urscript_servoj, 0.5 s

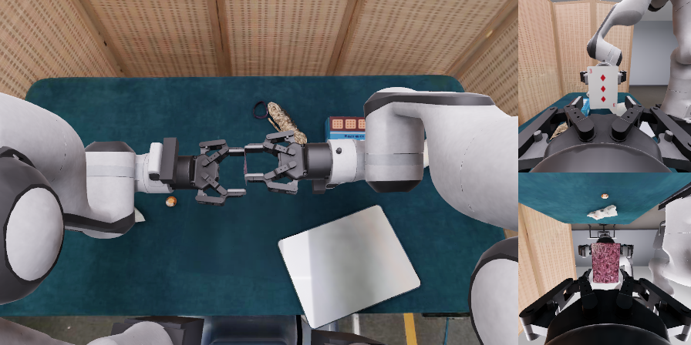R joints -20 12 24 -142 85 93 -18, 400 28 258, -10 99 0, -99 -10 1, 52. L joints -8 14 16 -149 -89 86 117, 396 49 214, 10 -100 0, -100 -10 0, 85. Camera 133 -20 868, 37 5 -93, 9 -100 -2
servoj([-0.3509, 0.2166, 0.4103, -2.4823, 1.4860, 1.6269, -0.3143]) # right
rq_move(98) # right
servoj([-0.1424, 0.2394, 0.2837, -2.6013, -1.5595, 1.4967, 2.0480]) # left
rq_move(0) # left

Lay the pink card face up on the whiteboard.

servoj([-0.3520, 0.2166, 0.4115, -2.4822, 1.4865, 1.6269, -0.3148]) # right
rq_move(128) # right
servoj([-0.1424, 0.2394, 0.2837, -2.6017, -1.5615, 1.5007, 2.0480]) # left
rq_move(132) # left
